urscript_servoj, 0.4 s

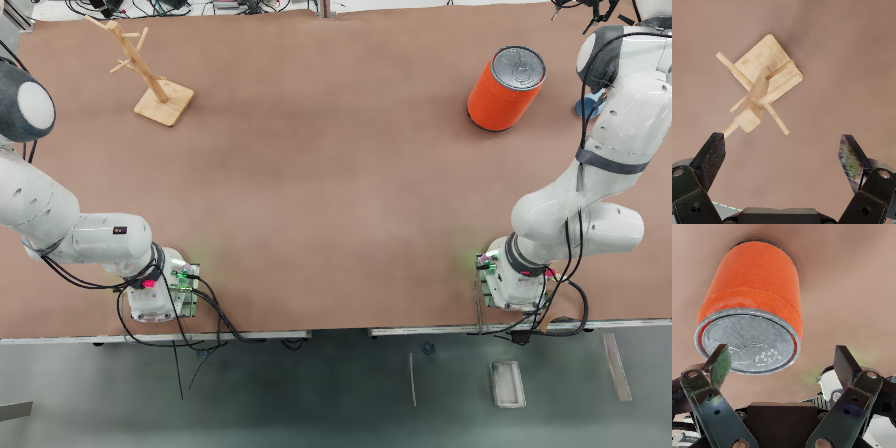R joints -12 34 -9 -65 13 75 18, 593 -674 301, -35 24 -90, -59 -81 1, 84. L joints -1 5 1 -90 -1 95 66, 585 550 427, -2 -1 -100, -90 -43 2, 84. Camera -248 -16 1137, 32 1 -95, -3 -100 -2
servoj([-0.2171, 0.5940, -0.1628, -1.1314, 0.2187, 1.3130, 0.3070]) # right
rq_move(0) # right
servoj([-0.0092, 0.0798, 0.0253, -1.5675, -0.0158, 1.6558, 1.1567]) # left
rq_move(0) # left

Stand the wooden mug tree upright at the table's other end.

servoj([-0.2690, 0.7294, -0.1579, -0.9943, 0.2951, 1.2611, 0.3892]) # right
servoj([0.0173, 0.1324, 0.0243, -1.5122, -0.0061, 1.6592, 1.5667]) # left
